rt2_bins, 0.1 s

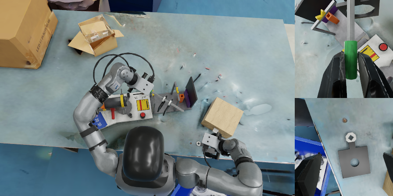R 128 -280 87, 17 33 -93, 95 -31 7, 79. L 315 21 253, 4 -57 -82, -82 46 -36, 16. Camera -30 9 983, 38 1 -92, 8 -100 2

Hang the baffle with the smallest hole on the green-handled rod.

0 129 125 121 113 136 134 0 128 128 128 128 128 128 255
